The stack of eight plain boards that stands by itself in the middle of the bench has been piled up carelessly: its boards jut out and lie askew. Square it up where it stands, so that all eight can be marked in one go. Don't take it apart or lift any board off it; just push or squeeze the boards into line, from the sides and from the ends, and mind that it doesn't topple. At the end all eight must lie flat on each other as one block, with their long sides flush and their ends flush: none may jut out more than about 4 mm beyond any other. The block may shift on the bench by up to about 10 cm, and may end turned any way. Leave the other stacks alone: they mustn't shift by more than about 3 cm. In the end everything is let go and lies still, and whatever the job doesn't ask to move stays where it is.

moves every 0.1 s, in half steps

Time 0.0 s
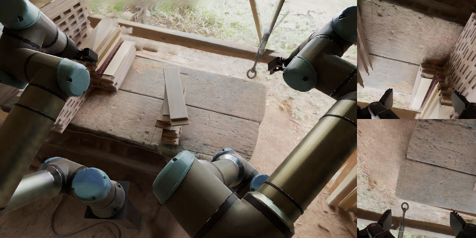C556 R598629389504588547400502505088 L416629400502587549400500503087

R489506511502490502468 L510506497502506498468
R476512520502480504468 L519512494502510498468
R450528542505458509469 L541528486506522497468
R435538554505444510485 L554536483509530495484
R417548571509430513500 L568548476513540493500
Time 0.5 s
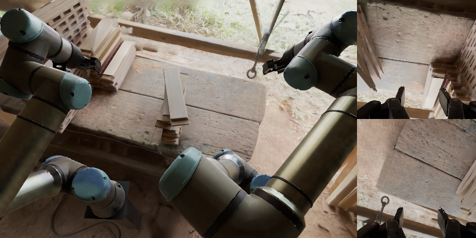C556 R591633395489587549401498483056 L422633398509586551401502514055

R413550574509426515500 L570550476513542491500
R409554576509422515500 L577554473513542491500
R411556576509422515500 L575554475511542491500
R409556576509422515500 L577556473513542493500
R411556574509422515500 L575558475513542493500
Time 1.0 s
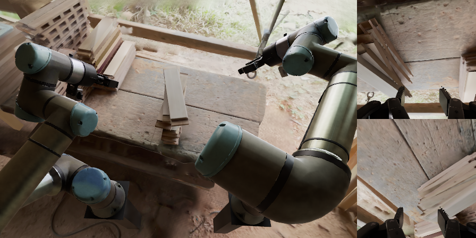C556 R571646412453580537429491430056 L438646392532579552411506546055

R411556574509422515500 L575558473513542493500
R411558574511422515500 L573558474513542493500
R411560574511422515500 L575560473513542491500
R411562574509422515500 L575562473513542491500
R413564574509422515500 L575566473511542493500
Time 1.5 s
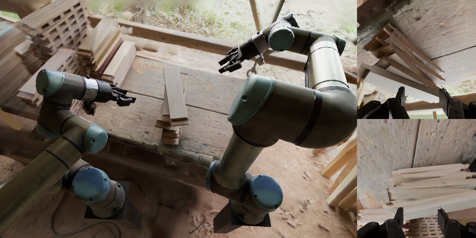C556 R549661431429570501491492401056 L457661386555571545434504575055

R413566574509422515500 L575566473511542493500
R424560565509432513500 L566560476511538493500
R433552556507440511500 L558554479511534493500
R452538540505458509500 L542538484506524497500
R465528529503468506500 L531530489504516498500
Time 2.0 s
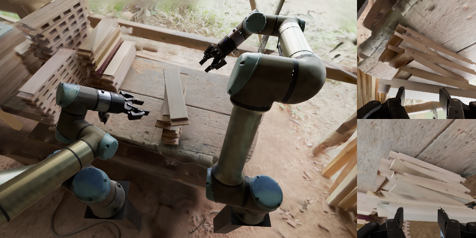C556 R533672444430565471538499408056 L470672381568565533456501590055

R483514514502486504500 L515512493502508498500
R493506507500494502500 L506508499
hold
hold
hold
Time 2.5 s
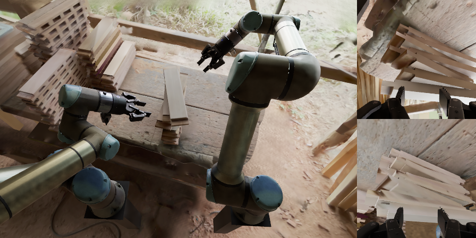C556 R532673445430564468542500409056 L471674381570564532458500591055

hold
R502504480500504500500 L496502520500504500500
R504506458500508500500 L494506542500508500500
R506512412500518502500 L488510589500518498500
R509512382502524504500 L485514619500526496500
R507518356500532504500 L483520647501530494500
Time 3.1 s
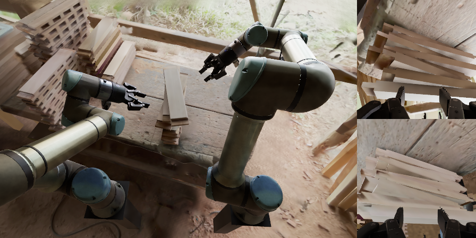C556 R533676428426563476531500405056 L469676397574563523470501595055

R505518354500532504500 L485522649500532496500
R499520351500532504500 L490522652500532496500
R497520351502532504500 L492522652500532496500
R485522352500532504500 L502526651501532494500
R479524354500532504500 L508526651501532494500
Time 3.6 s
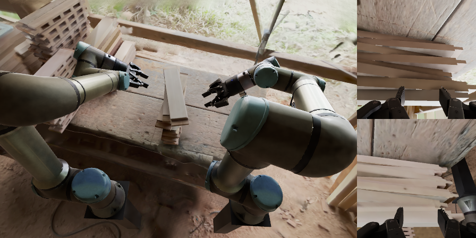C556 R532681394420560495506500400056 L468681432580560504495501600055

R460526368500530504500 L530528639500530496500
R449528379502530504500 L543528628500528496500
R433526420500526504500 L562528588500524496500
R428522449500522504500 L571524557500522496500
R437514484500514502500 L565516518500516498500
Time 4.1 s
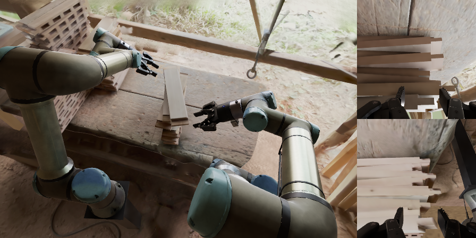C556 R519687374419558512485500401056 L479687454581558488515501599055

R450510494500510502500 L550510504500512500500
R474504502 L526504496
R488502499 L512502499
hold
hold
R493500505 L508502499
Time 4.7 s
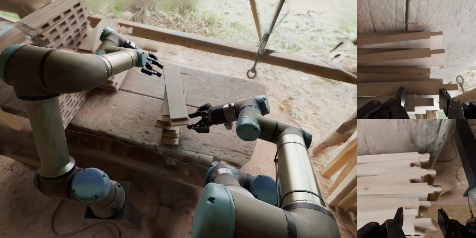C556 R515688374419557514482499402056 L484688454580558485518501598055

R487502511 L514504497
R485500513 L518502500
R487498511 L514500501
R483496511500506500500 L513496511500506500500
R477494514502512500500 L512494521500512500500
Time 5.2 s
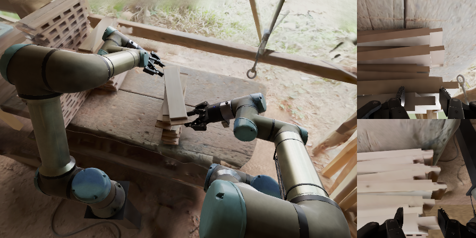C556 R511687377420557516480500402056 L487688455580558483520501598055

R470494515500516500500 L514494527500516500500
R470494515500514500500 L514496527500514500500
R470496515500514500500 L514496525500514498500
R470496515500514500500 L514496525500514500500
R470496515500514500500 L514494525500514500500
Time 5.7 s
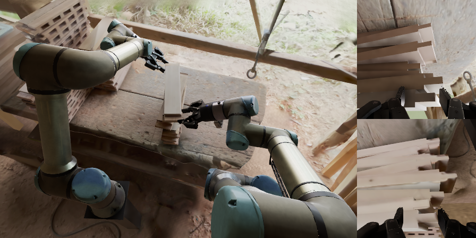C556 R505686380422557526469500405056 L489687461578557474531501595055

R470496517500514500500 L514494525500514500500
R481496510500508500500 L509496515500510500500
R492496503 L506496505
hold
hold
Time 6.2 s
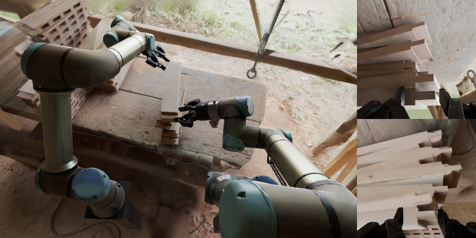C556 R502685382423557529464500407056 L491686463576558470536501593055

hold
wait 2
R508522497 L490520501500496500500
R519544494500498500500 L480542502500494500500
R515556493 L484554501500494500500
R502548496 L496550498
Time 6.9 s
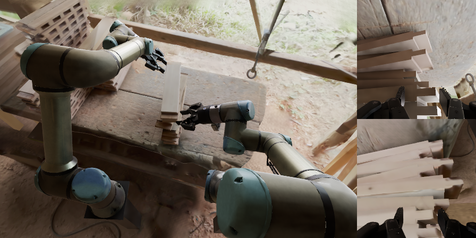C556 R504692381423557529465500406056 L489692463577558472534500594055

R490526497 L507530493
R488508495 L509514491500502500500
R483496488 L517500487500510500500
R481496484 L523494486500516498500
R478496480 L531494485500520500500
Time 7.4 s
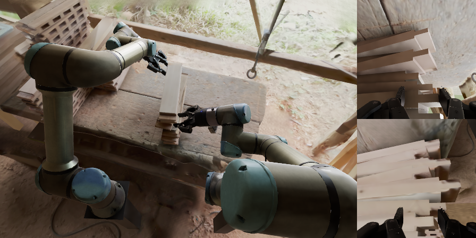C556 R501694380423557529465500406056 L492693461575558469538500592055

R478496478 L532500483500520500500
R478496478 L532500483500520500500
R478496478 L530500481498520500500
R480496480 L530500481498520500500
R478496480 L532500479500520500500
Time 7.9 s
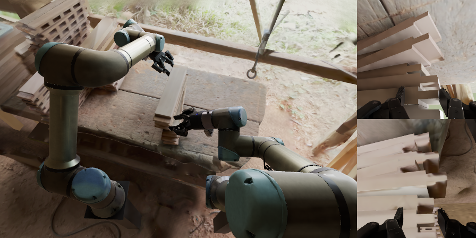C556 R496692375423557529465500406056 L499692457569557456553500585055

R487496487 L519502486500512500500
R493496493 L509500495
R521508494500498500500 L483512514500492500500
R539520487 L465522531500486500500
R564538504500494500500 L441546531500478500500
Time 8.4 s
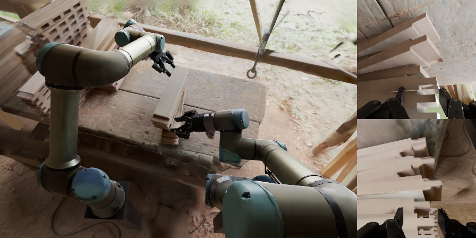C556 R499694373423557528466500406056 L497694459570558458552500585055

R572550521500492500500 L432558522498474500500
R561572534500492500500 L443580509498472500500
R540586528500494500500 L461584509500472500500
R509588517498494500500 L486582503500476500500
R495576510 L496578500498478500500
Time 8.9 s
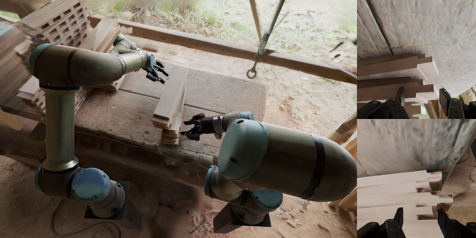C556 R509710379421557523472500404056 L488710461577558473534500594055

R486544503 L507544495498488500500
R488518499 L507522491
R490498497 L509500489
R490496495 L507498489
R489496487 L513494487500506500500
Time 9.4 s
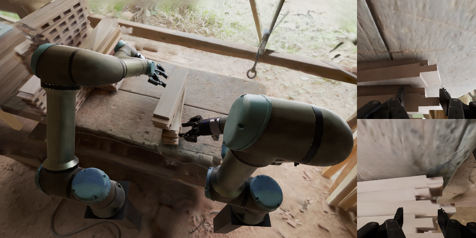C556 R506714378421557523472500404056 L490714459578557475530501595055

R488496479 L518496484500510500500
R486496475 L524496480500514500500
R486496477 L522496480500514500500
R486496477 L524494480500514500500
R486496475 L524496480500514500500
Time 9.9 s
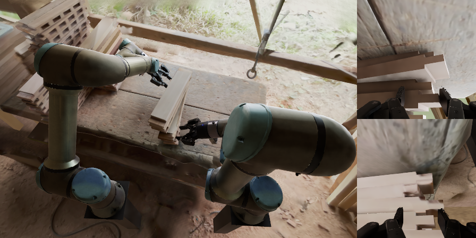C556 R503713373421557523472500404056 L495713455575558467540501592055

R486496475 L524496478500514500500
R486496475 L524496480500514500500
R486496477 L522496478500514500500
R486496477 L524496478500514500500
R491496485 L515498485500508500500
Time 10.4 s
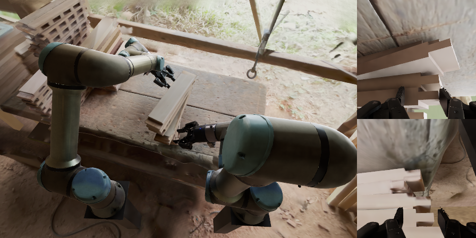C556 R500711368421557523472500404056 L500712451571558459549500587055

R497496492 L509496493
hold
hold
hold
hold
R512512497500496500500 L481510512500496500500
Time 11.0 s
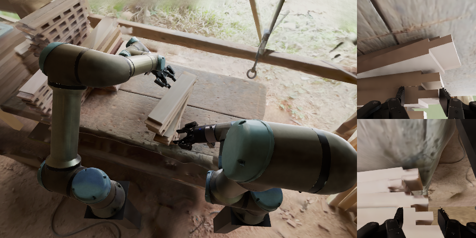C556 R500711368421557523472500404056 L500712450571558459550500587055

R525522494 L462520525500492500500
R537544531500492500500 L435546550500480500500
R540558570500492500500 L426562564500474500500
R525574577500490500500 L445578551498472500500
R507576551500492500500 L473582530498478500500
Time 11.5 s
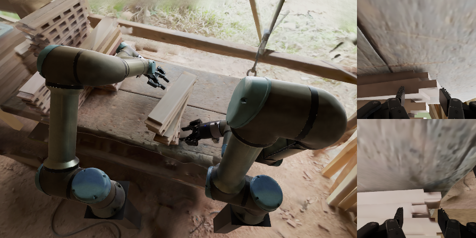C556 R507723378420557518478500402056 L489722460576558471536500593055

R490550519 L500556504498486500500
R489520509 L504526496
R490496497 L507502489
R492496497 L507496491500502500500
R493496491 L509494491500506500500
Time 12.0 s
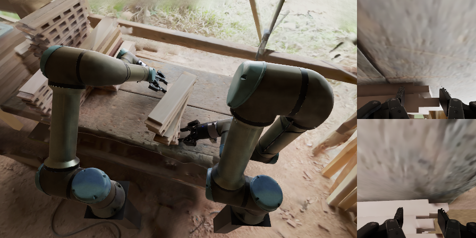C556 R505727379420557516480500402056 L489727460578557474531501595055

R493494485 L513494487500508500500
R494494481 L517494487502508500500
R494494481 L517494486500508500500
R493496483 L515496485500508500500
R493494483 L516496483500508500500
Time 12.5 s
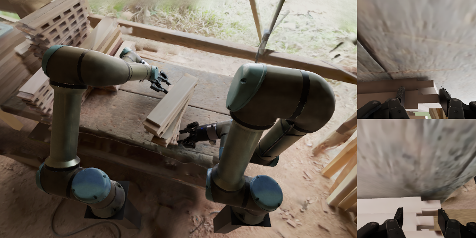C556 R504726376420558516480500402056 L493726457576558469538500593055

R493494483 L515496485500508500500
R494494481 L518494484500508500500
R493496483 L517496486500508500500
R493494483 L517496486500508500500
R495494490 L511496489
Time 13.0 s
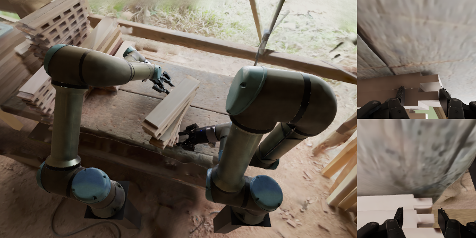C556 R503725372420558517480500402056 L496725453574558465543500590055

R497494494 L505494494
L500496500
hold
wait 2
R512496501 L486494503
R526490502 L469490507
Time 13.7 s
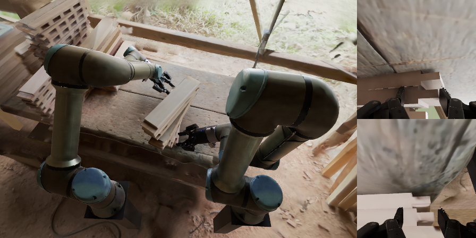C556 R504724372420557516480499402056 L496724453573558464544501590055

R553480515 L446476479500496500500
R568472526502502500500 L434468452500494500500
R582464550 L430460409500492500500
R585462562502504500500 L435460394500494500500
R582460576 L441460378502492500500
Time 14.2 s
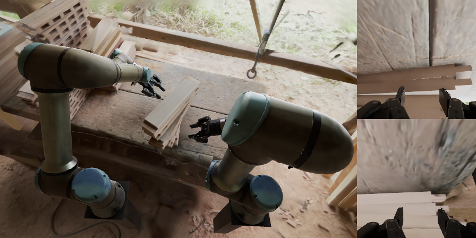C556 R520717381420557518478500402056 L482717437575557467540501592055

R577460579500504500500 L445460377502492500500
R569460586 L447462375500492500500
R564460590500504500500 L449462375500494500500
R556462595 L449464375500492500500
R552462597500504500500 L449466373500492500500
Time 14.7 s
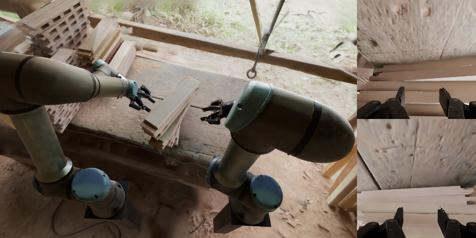C556 R535708401420557520476500403056 L470708408577558471535501594055

R539462602 L451468371500492500500
R529464605498504500500 L453468371500494500500
R507468605 L461470374500494500500
R491474600 L467472379500494500500
R467484575500502500500 L495482399500494500500
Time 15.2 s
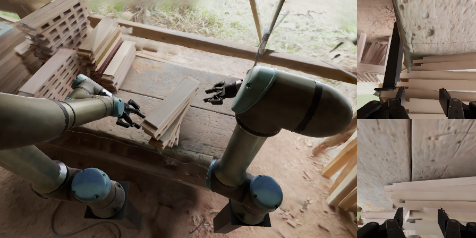C556 R538701424421557521474500403056 L462701380578558475530500595055

R455494554 L517490419
R455502526 L534500457500496500500
R465502515 L534502479
R482502504 L522504496
R490502501 L510502497
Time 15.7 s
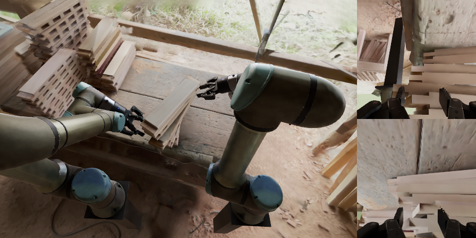C556 R530700429421557522473500404056 L467700371579558477528500596055

hold
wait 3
R490504499 L506504501
R482506498 L512508499
R480502496 L514504495
R486498495 L511500491500498500500
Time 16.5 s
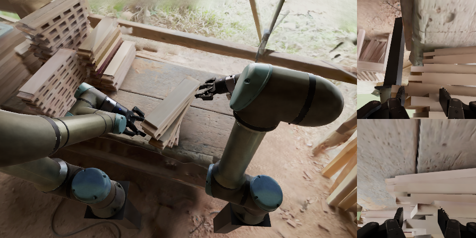C556 R528701429421557522473500404056 L469701371579558477528500596055

R493494489500498500500 L508496483500496500500
R493494485500494500500 L508496475500494500500
R494492481500492500500 L507494470500494500500
R493492483500494500500 L507494470500494500500
R493492483502494500500 L507494470500494500500
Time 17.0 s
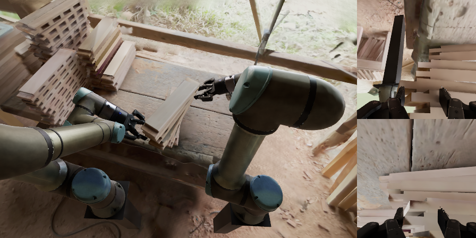C556 R526700426420557519477499403056 L471700366580558481523500597055

R493494483502494500500 L507496470500494500500
R494494481500494500500 L507496470500494500500
R494494481500494500500 L507496470500494500500
R495494488 L506494480
R499494494 L503494492
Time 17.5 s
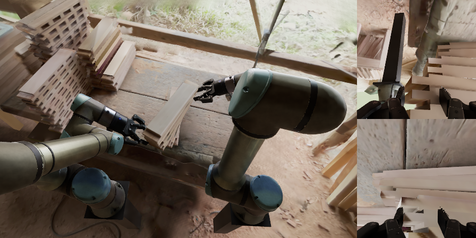C556 R525699423419557516481500402056 L472699360580557484519500598055

R500494498
R500496500
hold
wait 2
R507520513500496500500 L500520504500496500500
R512542523500492500500 L497542506500490500500
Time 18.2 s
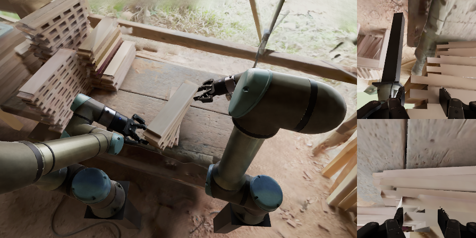C556 R525700424419557515482500402056 L472700360581557485518500598055

R508556521500492500500 L502558504498492500500
R499552510 L508554501
R491530505 L512532503
R489512507 L512512503
R488496517498496500500 L511496511500494502500
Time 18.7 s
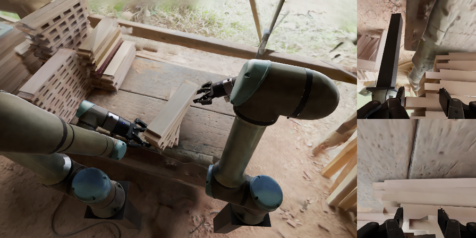C556 R525707427419557512485500401056 L474707362581557487515500599055

R490496527500492500500 L511496513500492502500
R489496531500490500500 L511496515500490500500
R489496531500490500500 L509498515500492500500
R487496531498492500500 L511496515500490500500
R487496531500490500500 L511496517500490502500
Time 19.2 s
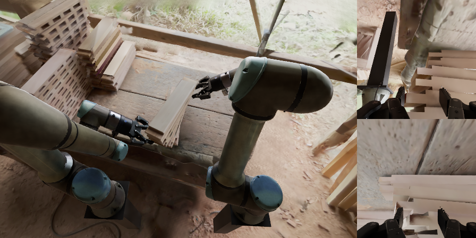C556 R523706433418557507491500400056 L476706365582557493509500600055

R487496529500490500500 L511496517498490500500
R489496529500490500500 L511498517498492500500
R492496519 L507496511
R497498508 L504496504
R505530509500494500500 L496528496500494500500
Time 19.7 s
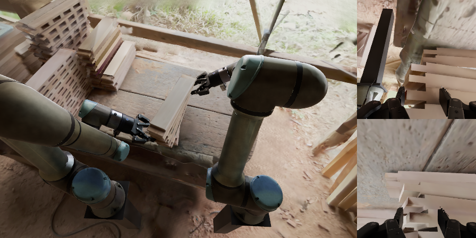C556 R521706438418557502497500400056 L478705368582557497503500600055

R513562517500490500500 L493562491500488500500
R509590517500490500500 L501594494500490502500
R499596506 L514598503
R492562501 L519562508
R490526499 L517526508
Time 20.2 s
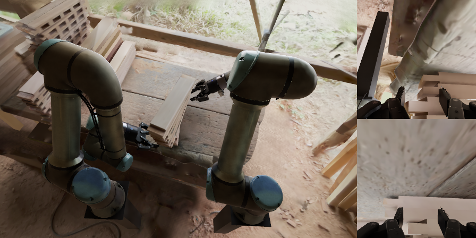C556 R521722441418557499502500400056 L480722368582558501499500600055

R492496503 L512496505
R491496505 L507498507
R487494515500496500500 L505496509498494500500
R484496519500492500500 L507496511500492500500
R482496524500490500500 L509494513500490500500
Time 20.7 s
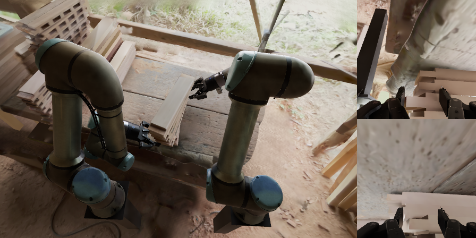C556 R519720443418557496505500400056 L482720370582557503496500600055

R482498522500490500500 L507496511500490500500
R480496522500490500500 L507496513500490500500
R482498520498490500500 L507496513500490500500
R482498520498492500500 L507498513500490502500
R482498522498492500500 L507496513500490500500
